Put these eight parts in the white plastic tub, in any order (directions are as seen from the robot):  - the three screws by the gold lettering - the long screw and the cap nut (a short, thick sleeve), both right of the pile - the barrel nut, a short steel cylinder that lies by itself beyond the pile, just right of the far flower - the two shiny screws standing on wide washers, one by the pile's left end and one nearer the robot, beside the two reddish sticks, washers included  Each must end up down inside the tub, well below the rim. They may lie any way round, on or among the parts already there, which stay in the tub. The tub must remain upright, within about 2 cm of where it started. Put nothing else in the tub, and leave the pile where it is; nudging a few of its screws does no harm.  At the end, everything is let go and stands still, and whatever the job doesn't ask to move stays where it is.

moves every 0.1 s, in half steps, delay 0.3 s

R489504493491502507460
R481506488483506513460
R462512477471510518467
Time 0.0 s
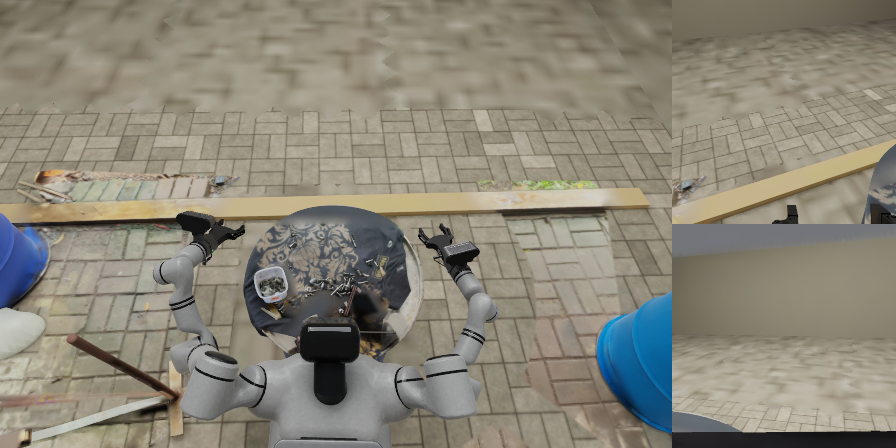C558 R581775418475528593597503525066e577763295 L420774418521560578596503472066e418754313

R449520470460514523486e506498505
R433522463454518526495e503496518
R434522457452522524500
R426522454450526524500
R418522453450528524500
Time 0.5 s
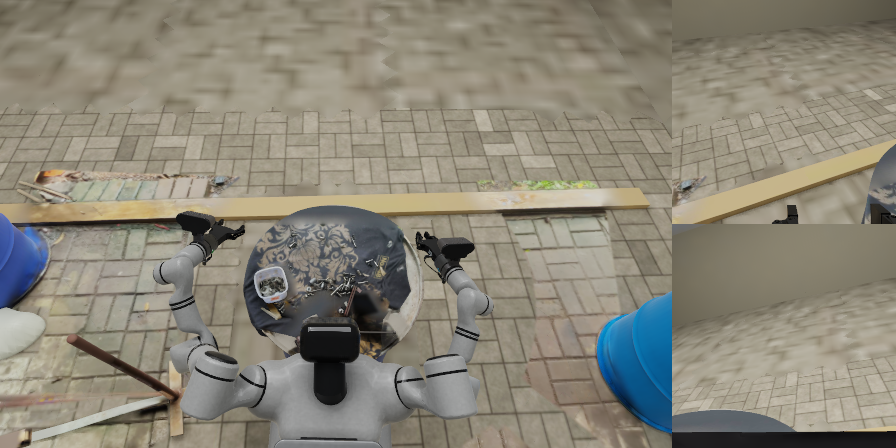C558 R571779411477549584595530508022e575763298 L420774418521560578596503472066e418754313

R418520455452532522500e480478574
R418520455452536522500e482470576
R426518456453538516500
R424518454453540514500
R414518453455540512500
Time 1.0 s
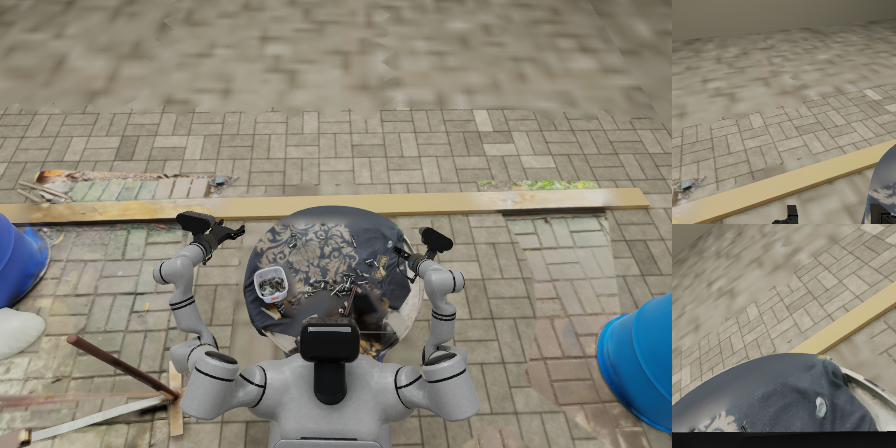C558 R552786399484578560580546461022e568758313 L420774418521560578596503472066e418754313

R416518453455542510500e445454561
R420518454456544506500e448448554
R430514458458544499500
R437512463464540497500
R441510467468536497500
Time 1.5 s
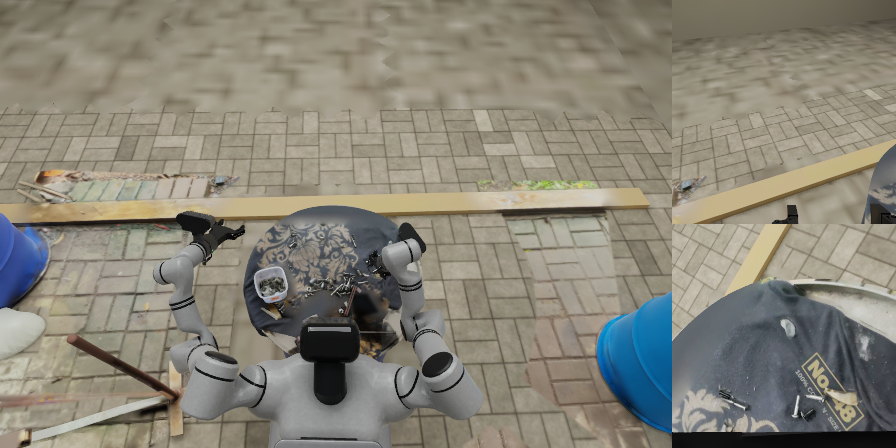C558 R533792386492596527548527417022e555748329 L420774418521560578596503472066e418754313

R454508474476528496500e476456526
R462506481484520497500e490464523
R479502492492512499500
R488500495496506498500
R494500498
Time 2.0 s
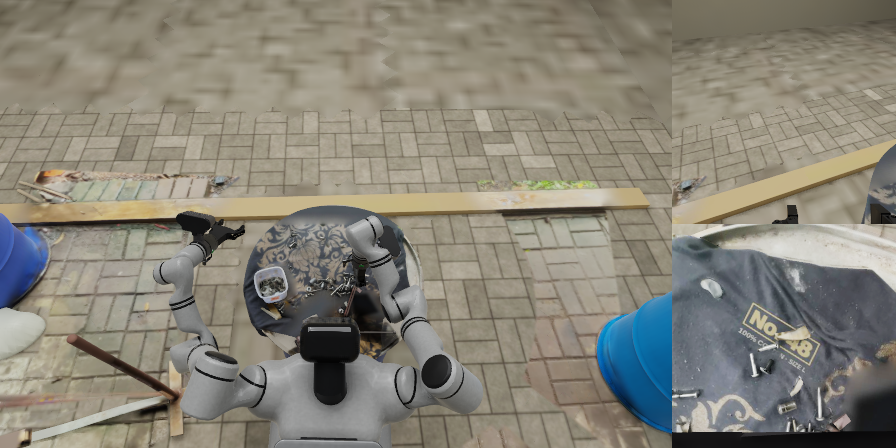C558 R520795378499600502520502402022e544738337 L420774418521560578596503472066e418754313

Re506494505
Re508496505
hold
hold
hold
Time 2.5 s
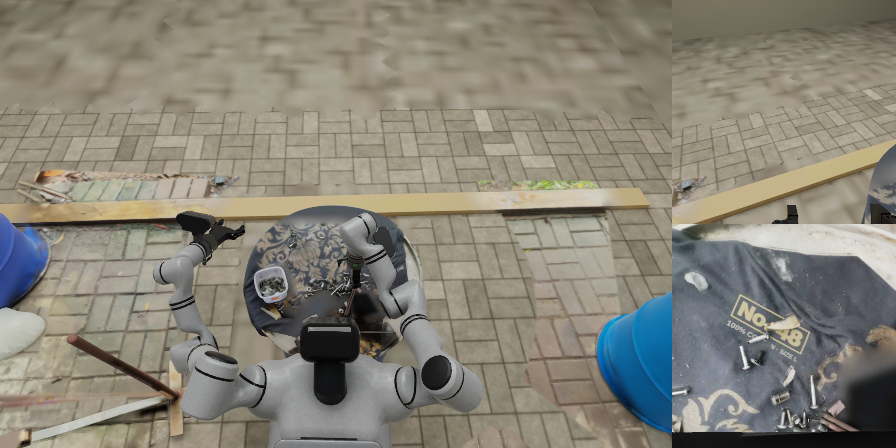C558 R518795377500600500517500402022e544736338 L420774418521560578596503472066e418754313

hold
R504502502
R510504505
R512506505500498500500
R515506507e527494510
R513506507e531492512
R517504509500498500500
R515504507
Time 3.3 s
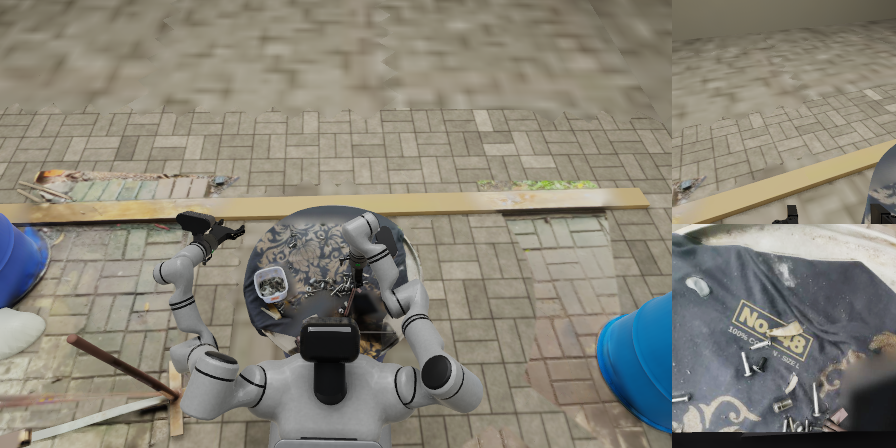C558 R520797378500600500518500402022e546735339 L420774418521560578596503472066e418754313

R508504503
R508506503
R510508505e523494506
R512510505500498500500e527492508
R513508507
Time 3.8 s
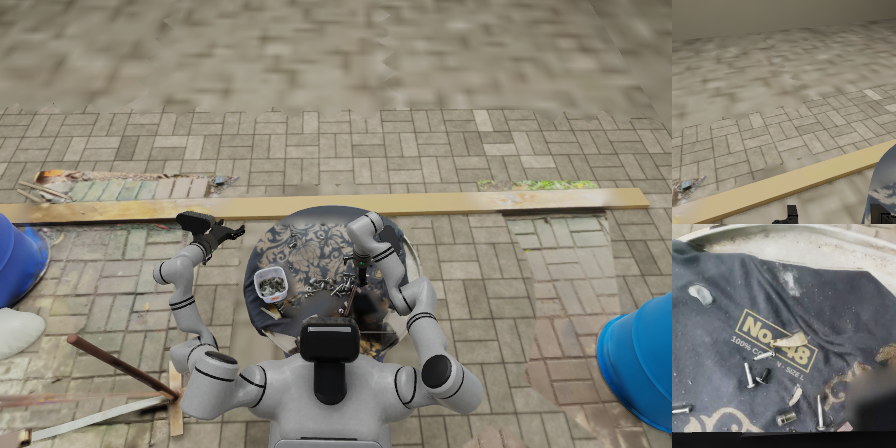C558 R523798380500600500519500402022e551735340 L420774418521560578596503472066e418754313

R512508505
R510508505500498500500
R510510505
R506506503
R504508502500498500500e512494503
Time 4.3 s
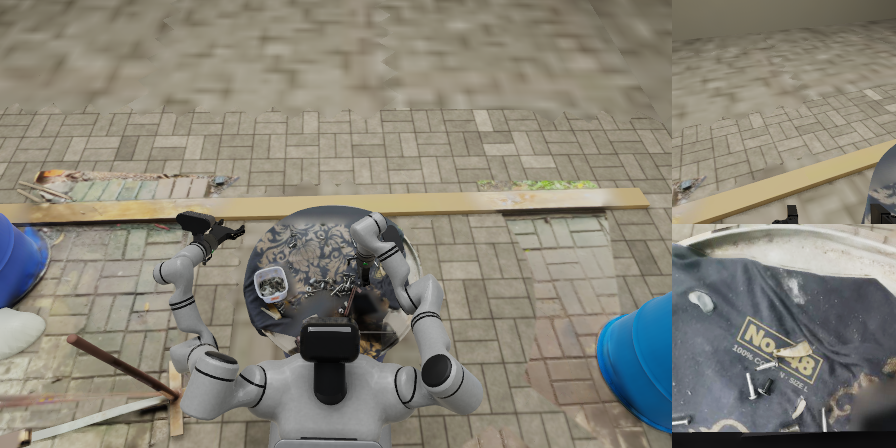C558 R526800381500600500520500402022e554734341 L420774418521560578596503472066e418754313

R502512502e514494503
R504514502500498500500
R504512502
R502512500
R500514500
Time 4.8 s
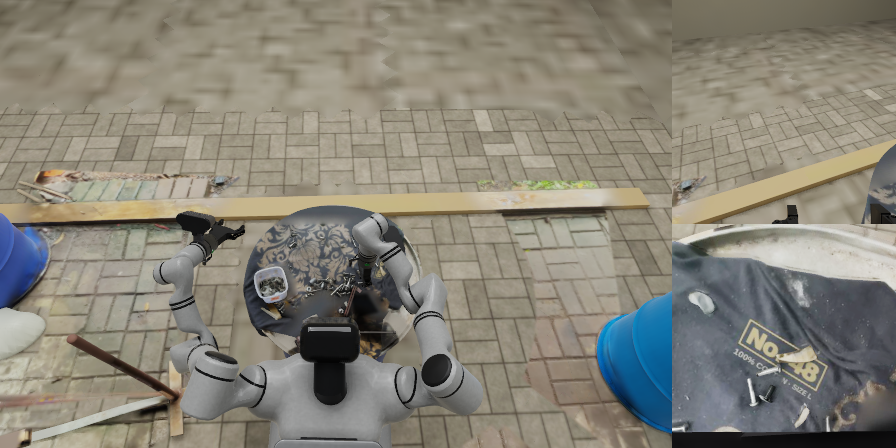C558 R527803381500600500522500402022e556734341 L420774418521560578596503472066e418754313

R500514498
R500512498
R500512498
R498512500
R498512500e506496503
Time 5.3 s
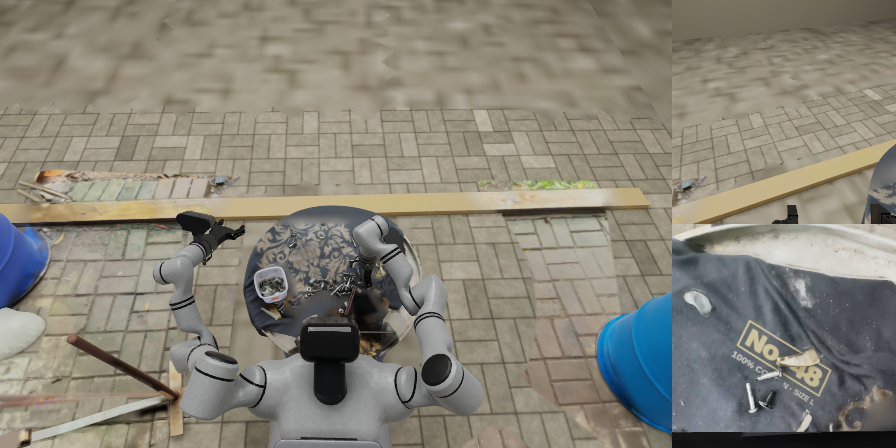C558 R527806382500600500522500402022e557735340 L420774418521560578596503472066e418754313

R500500500
hold
R500498500
hold
hold
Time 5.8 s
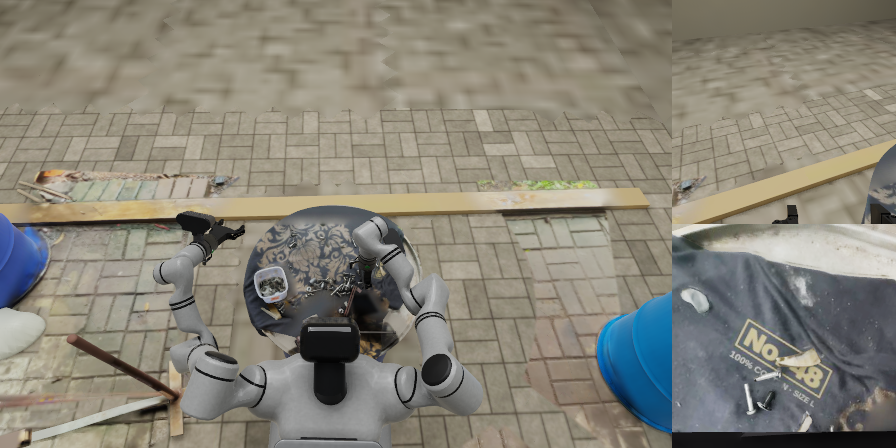C558 R527807381500600500522500403020e558735341 L420774418521560578596503472066e418754313

hold
hold
R500504500500500500489
R500508500500500500489
R500506500500500500483
R500504498500500498490
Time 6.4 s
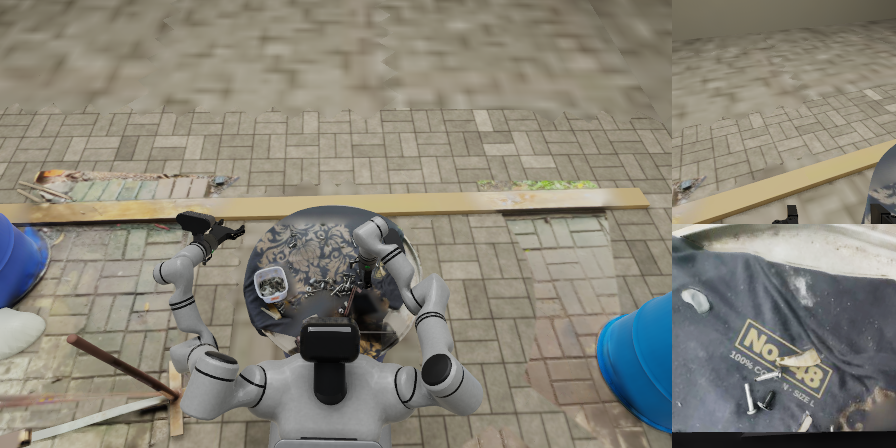C558 R527806381500600500522500402017e558735340 L420774418521560578596503472066e418754313

R500502498500500498495
R498502498500498500495
R498502498500498500495
hold
hold
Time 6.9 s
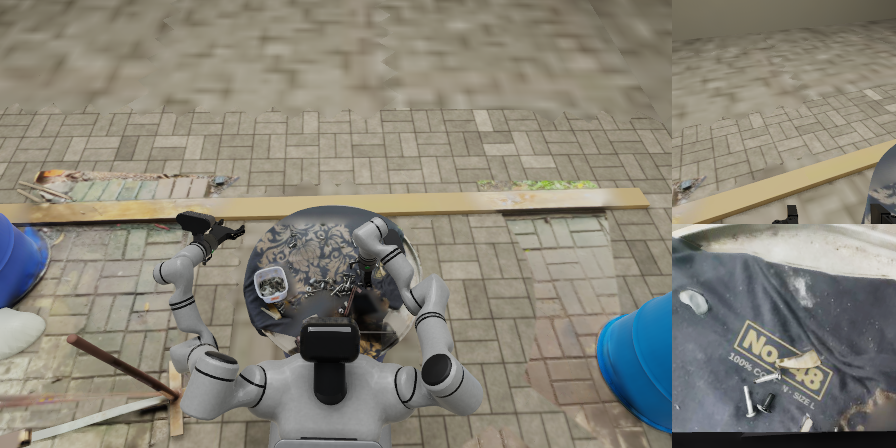C558 R528807382501600500522500402006e558735341 L420774418521560578596503472066e418754313

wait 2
R496480498
R496456496
R476432500502492502495
R460422499504486504495
R424416498509476507495
R403414494513468507495
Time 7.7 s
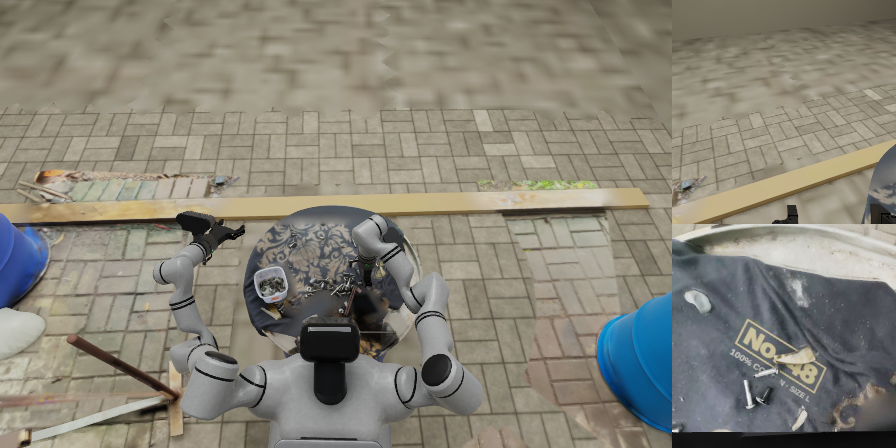C558 R526800380501600500524499403006e556732342 L420774418521560578596503472066e418754313

R379430490515462507495
R369450489515458507495
R360474485517456507495e436464497
R358488485518458505495e433468489
R358496485518458505495
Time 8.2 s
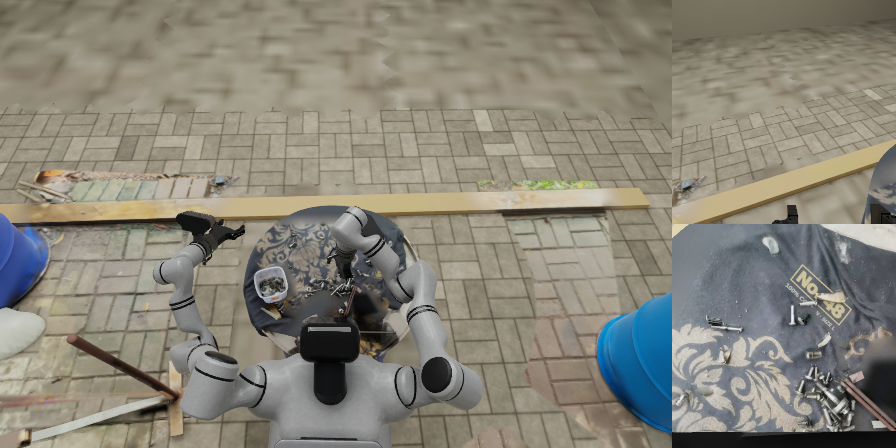C558 R502782379494599509550511414006e545723344 L420774418521560578596503472066e418754313

R358498485518458505495
R366506485518460503495
R372512486520460500495
R401536494518464501495
R428556500516470501495
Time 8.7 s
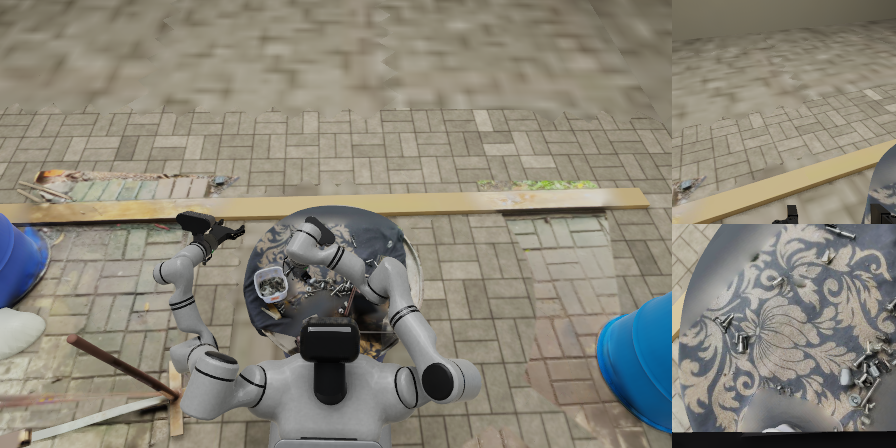C558 R467782376485597521576525440006e528717340 L420774418521560578596503472066e418754313

R464562503512478499495
R480556502510482499495
R494542504506490500495e506510502
R496528502504494500495e504498506
R496506502500498502514
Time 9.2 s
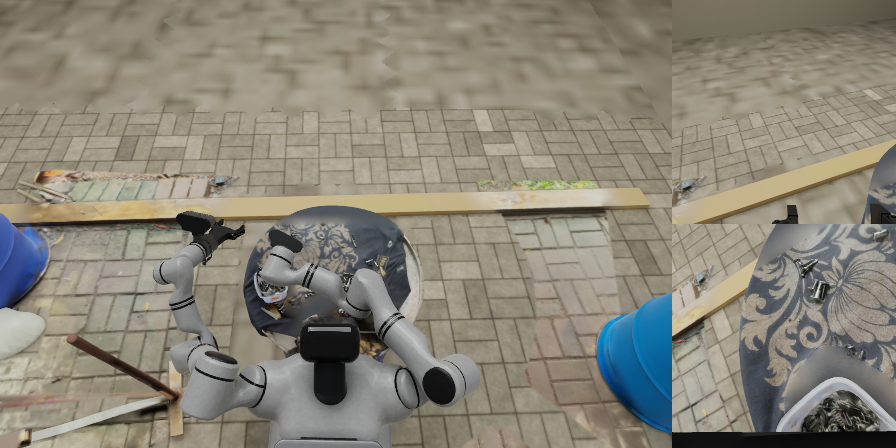C558 R452793377479593529588531465006e518718333 L420774418521560578596503472066e418754313

R498496504500500502514
R500496504500500500511
hold
hold
R496498498
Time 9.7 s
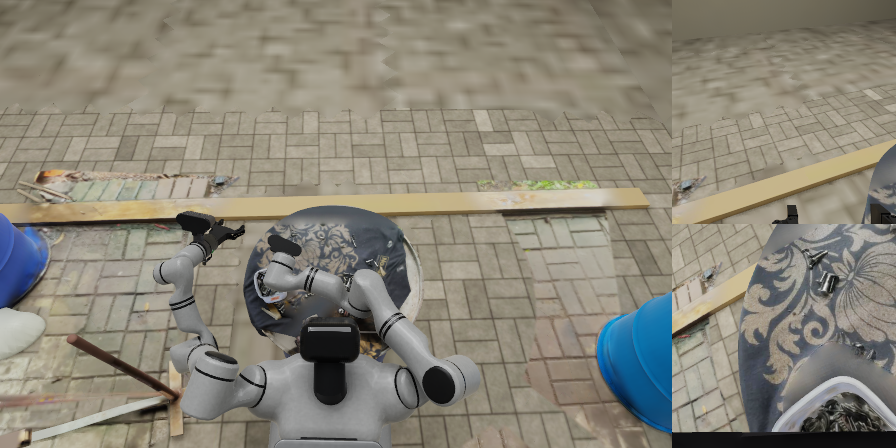C558 R451797377478593530589531467019e519719334 L420774418521560578596503472066e418754313

R498498498
hold
hold
hold
hold
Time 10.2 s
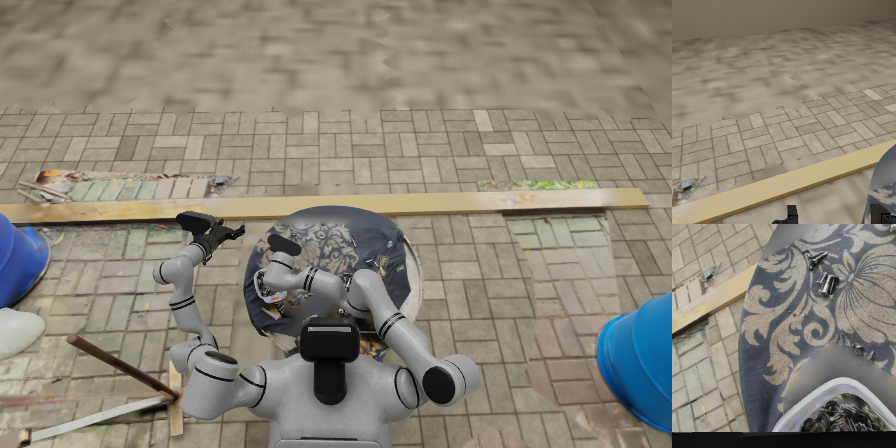C558 R451796377478593530589531468019e519718334 L420774418521560578596503472066e418754313

R502482500
R504466496
R516442495500494498500
R529428492500488494500
R573438504497482488500
R605454509497474486500e582478549
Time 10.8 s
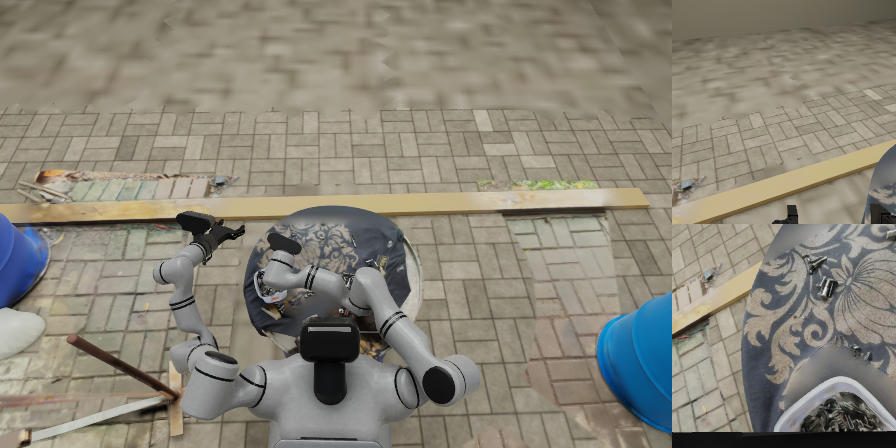C558 R452790375478593529590530469019e523716336 L420774418521560578596503472066e418754313

R630478520495470482500e598488548
R632492523495466482500
R634500523493468483500
R634502519493466483500
R632508519493466485500
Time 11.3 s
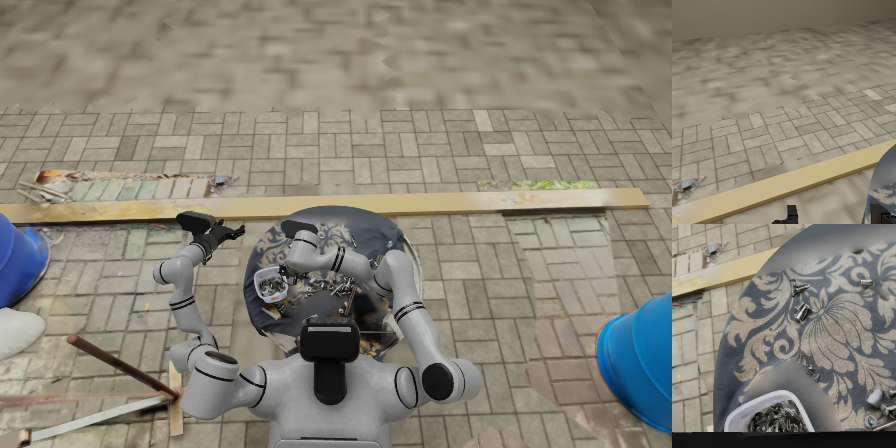C558 R477781377484596521598517495019e539712345 L420774418521560578596503472066e418754313

R630514518491466487500
R622534516489466487500
R610548515489466487500
R587554511491470489500
R569554508491474491500
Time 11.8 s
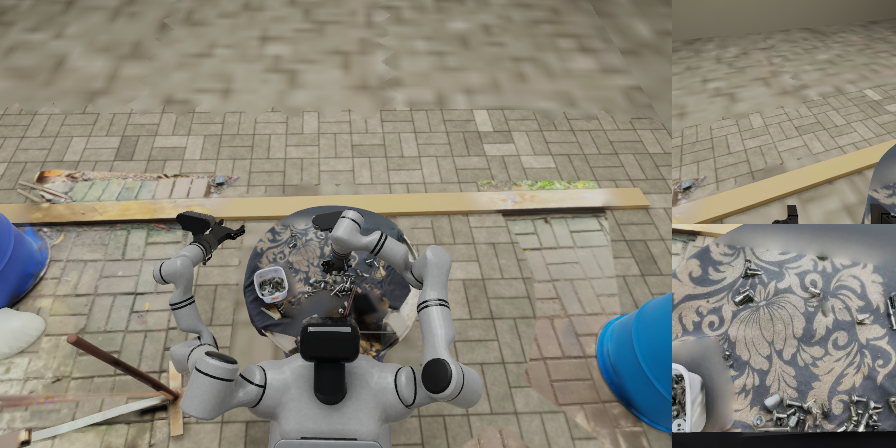C558 R509784381493599510596504529019e558714348 L420774418521560578596503472066e418754313

R553546506494480495500
R542538503494486497500
R526526504496492498500
R516516503
R506508502
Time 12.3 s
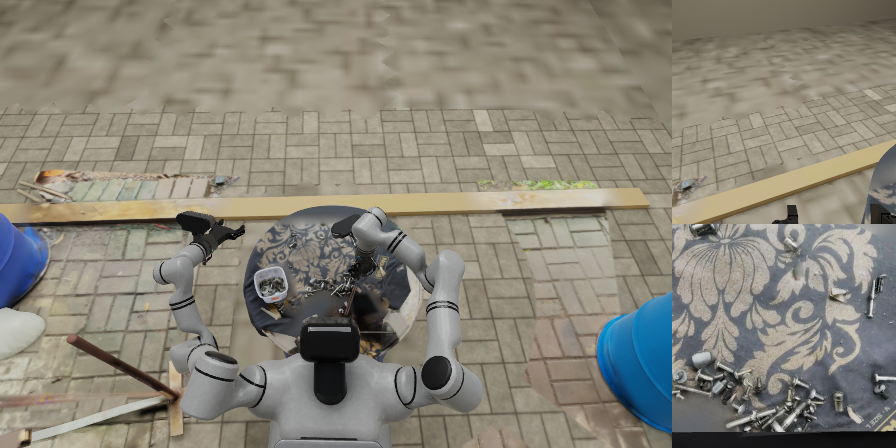C558 R526797383499600502586500550019e566717347 L420774418521560578596503472066e418754313

R504504500
hold
hold
hold
R490504523500494500500
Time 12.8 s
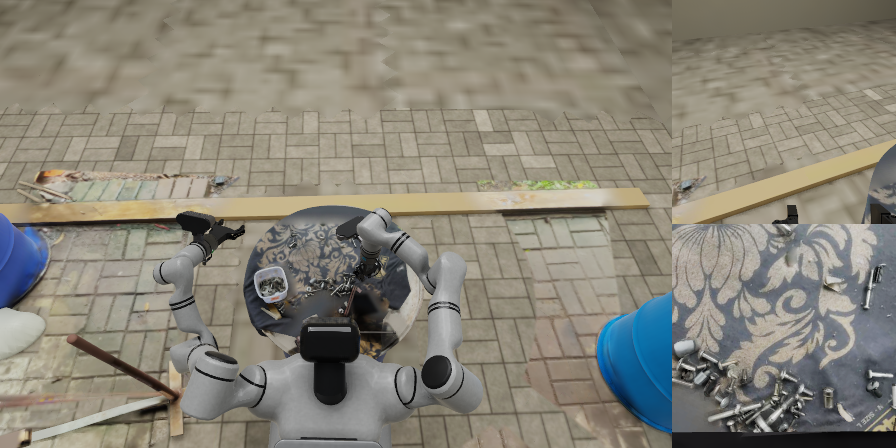C558 R528799383499600501586500551019e566718347 L420774418521560578596503472066e418754313

R479508540502490500500
R476506530502492500500
R480508520500492500500
R484512521500492500500
R483510517500492500500
R487512509
R490516503
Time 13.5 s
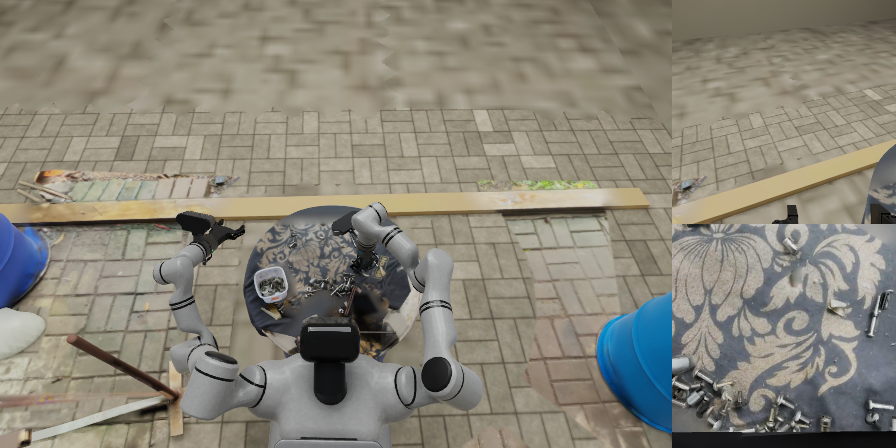C558 R525801391499600502582500557019e558716348 L420774418521560578596503472066e418754313

R494518500
R496510500
R496508500
R496512500
R498510500
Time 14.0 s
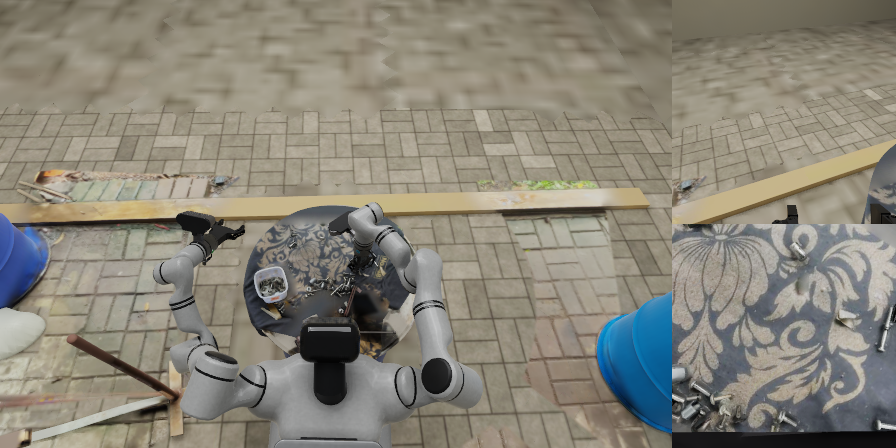C558 R524804392499600502581500558019e553716347 L420774418521560578596503472066e418754313

R498506498
R498504498
R498506498500500500492
R500508500500500500492
R500506500500500500484
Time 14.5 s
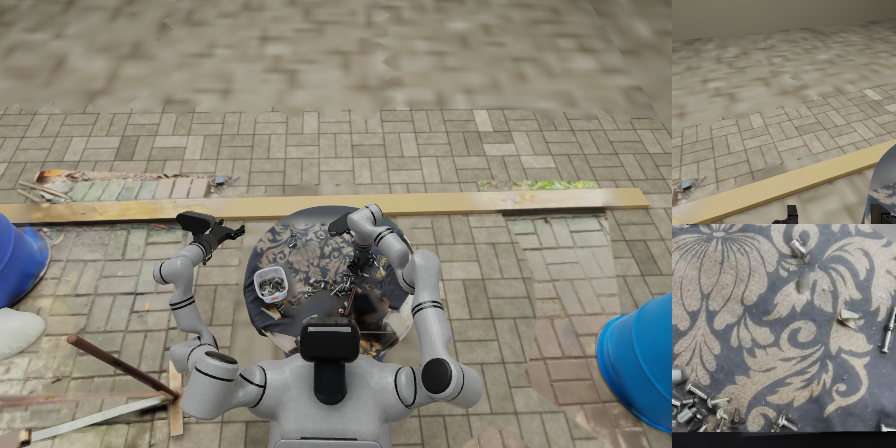C558 R523806393499600502581500559019e552717347 L420774418521560578596503472066e418754313

R500504498500500500488
R498502498500500500491
R498502498500500500491
R500502498500500500491
hold
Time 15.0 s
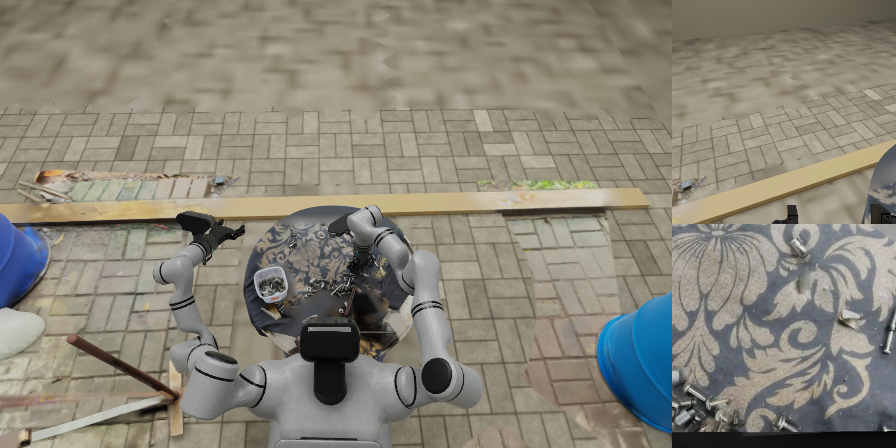C558 R523807393499600502581499559010e552718347 L420774418521560578596503472066e418754313

hold
hold
hold
R498482498
R498462496
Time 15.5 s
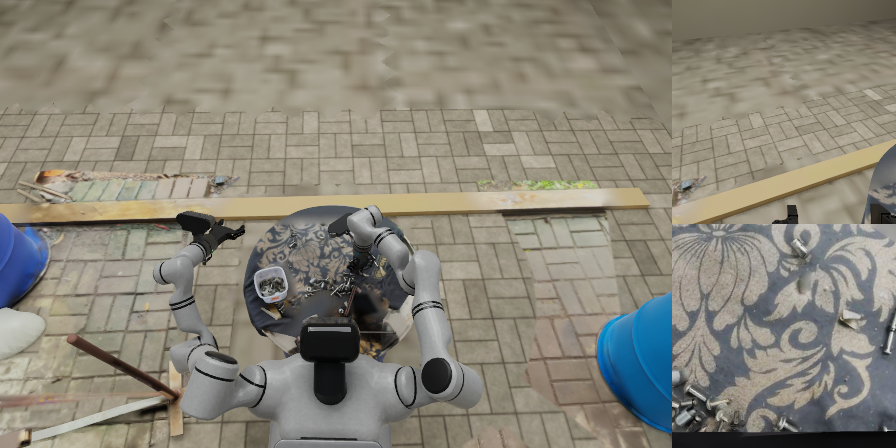C558 R523807393499600502581499559010e553717347 L420774418521560578596503472066e418754313

R478436496502506504491
R459422495504512506491
R429414490507518507491
R406412484511524509491
R382430476511526511491
R375448474511530513491
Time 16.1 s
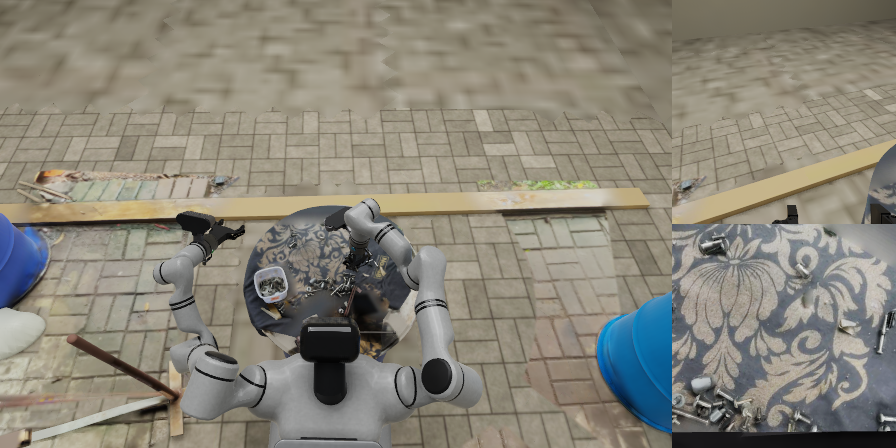C558 R516792391497600504587500549010e553713348 L420774418521560578596503472066e418754313

R367472469511530515491
R363488467511528515491
R363498465509530515491
R361498465509530517491
R367506469509528517491
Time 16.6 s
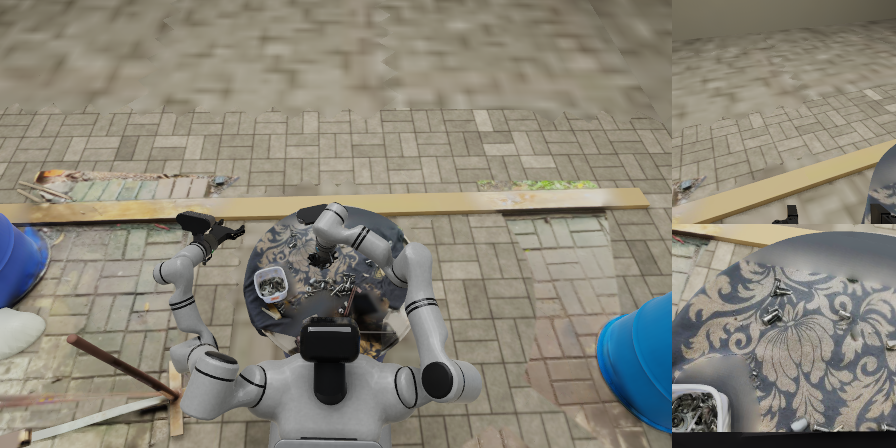C558 R486781384489598516597508521010e541708346 L420774418521560578596503472066e418754313

R373514470509528517491
R404538482507526515491
R429558490505522516491
R466564499503518512491
R480556500503512508491
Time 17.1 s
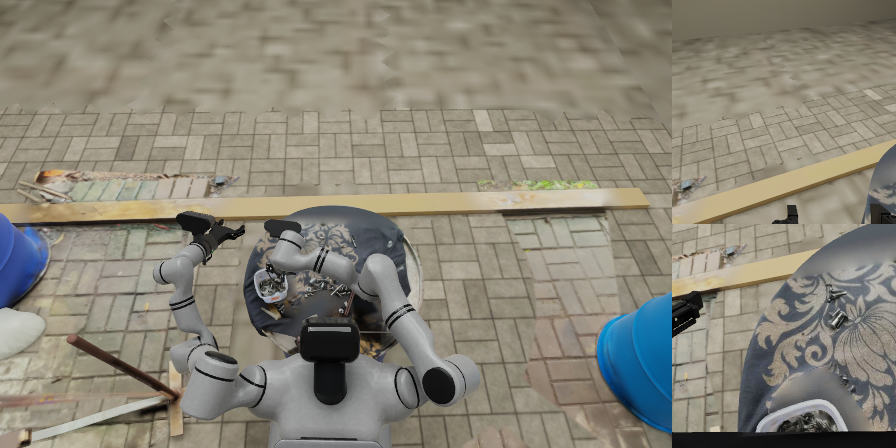C558 R455784379480594528597523493010e524710339 L420774418521560578596503472066e418754313

R494540504502506504491
R494526500500502502491
R498510500500502502514
R496500498500500502507
R498498500500498500505e500488504
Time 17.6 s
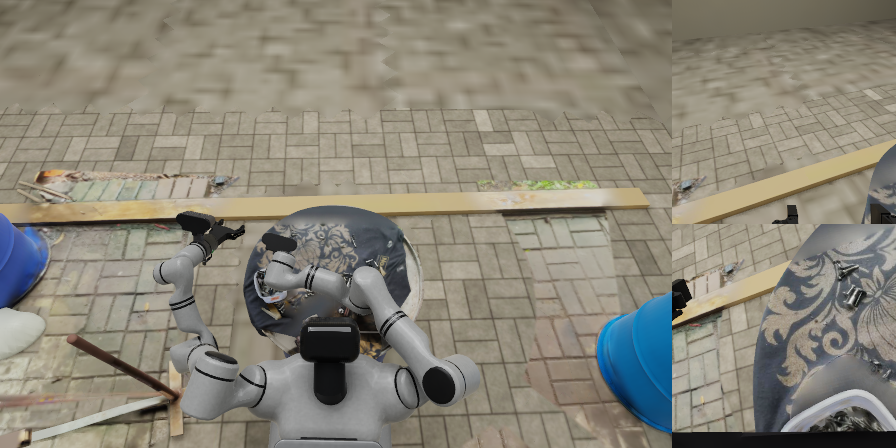C558 R451796380477592532594530483010e520716335 L420774418521560578596503472066e418754313

Re498486502
R496494500
R496496500
R498496500
hold
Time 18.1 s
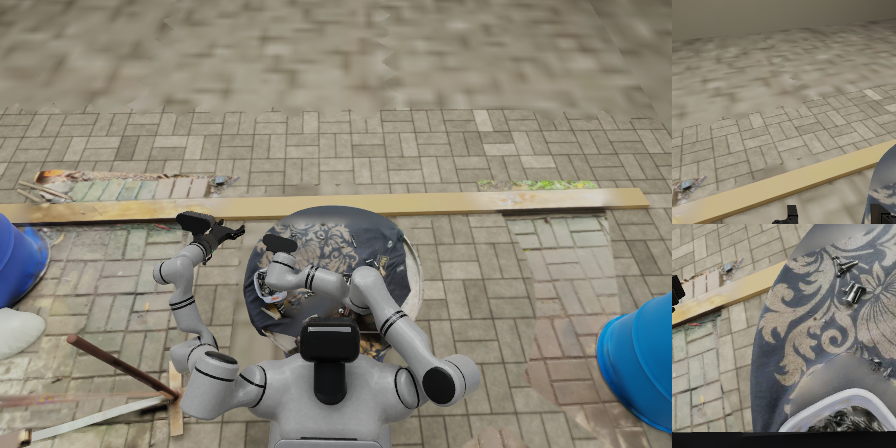C558 R451797379477592532594530483017e520716335 L420774418521560578596503472066e418754313

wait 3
R502484496
R503468494
R516446497498508500500
R528430498494514500500
R563434511490520501500
R596448524488528501500
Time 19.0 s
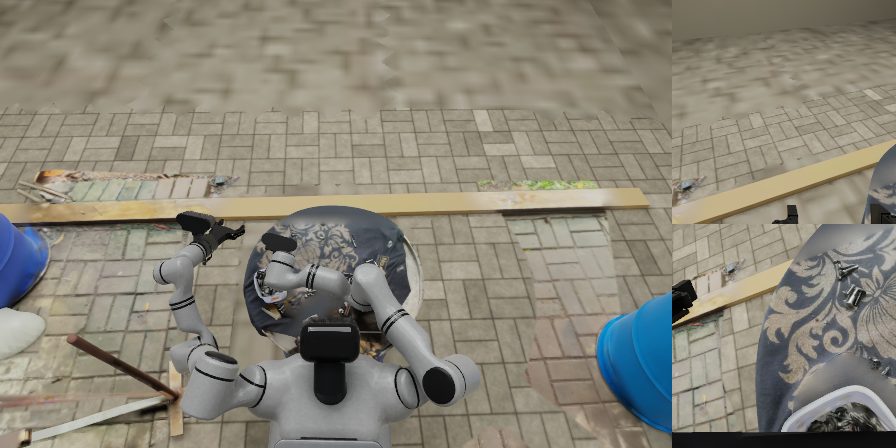C558 R452791378477592532594530481017e523713338 L420774418521560578596503472066e418754313

R622476538484538501500
R622492538484540501500
R625500538484540499500
R622500538484540499500
R622508538484542499500
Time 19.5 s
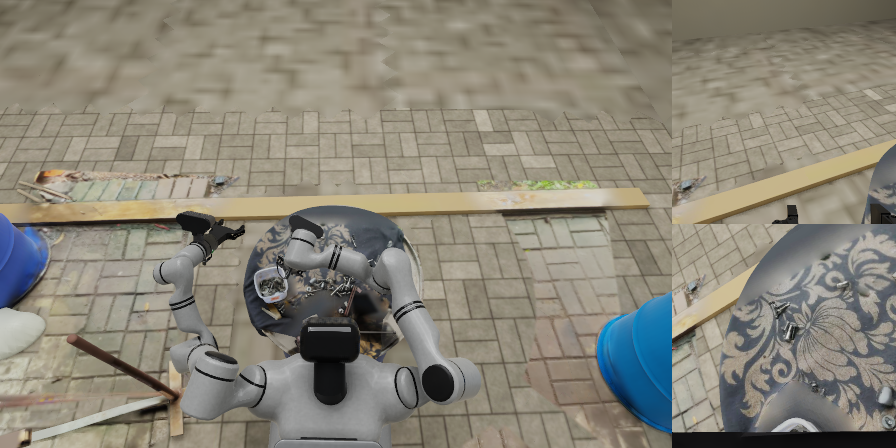C558 R474781383484595526585527454017e537709345 L420774418521560578596503472066e418754313

R619518536486542497500
R609536533486542497500
R597548530486542497500
R578554522490538497500
R564552519492532497500
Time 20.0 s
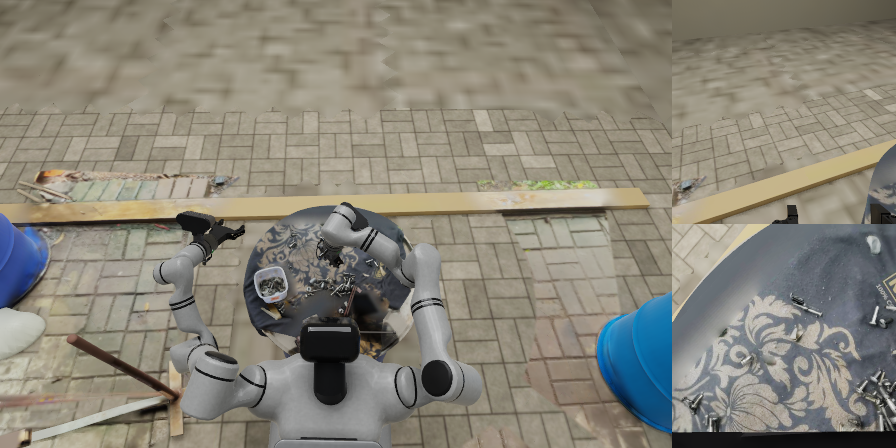C558 R504785392494598517563517425017e551711348 L420774418521560578596503472066e418754313

R547546512494522497500
R539538511496518496500
R525526506496512498500
R518518505498506500500
R504508502
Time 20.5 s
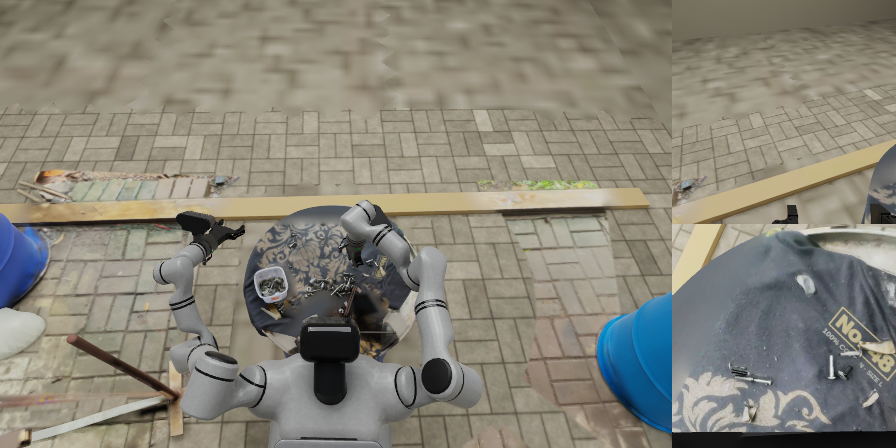C558 R520796396500599511542510410017e555715348 L420774418521560578596503472066e418754313

hold
hold
hold
R519512510
R533520515
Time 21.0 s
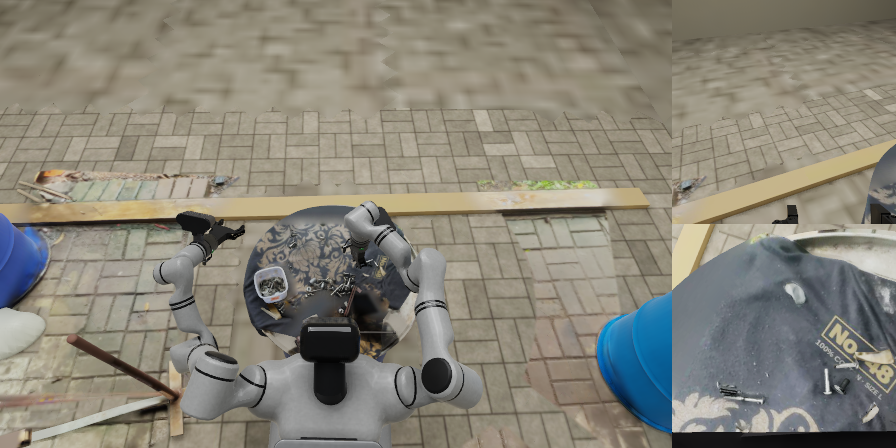C558 R522798397500600510540509409017e555716348 L420774418521560578596503472066e418754313

R533518513
R517518509
R506524505
R502524500
R500520498
R500514500
